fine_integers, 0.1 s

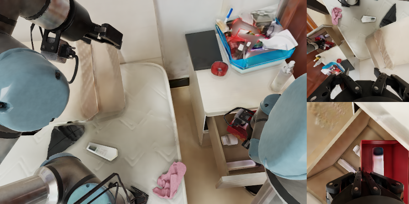R 418 -148 -84, 1 0 -100, 91 -41 1, 3. L 374 316 414, 47 1 -88, 0 100 1, 87. Camera 66 5 752, 43 31 -85, 35 -92 -16
41765,-14814,-8426,26311,17038,42,304,37422,31644,41408,-24,26540,160,8733

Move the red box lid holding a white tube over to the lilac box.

41789,-15240,-8553,28647,12898,51,45,37422,31644,41412,-24,26539,159,8735
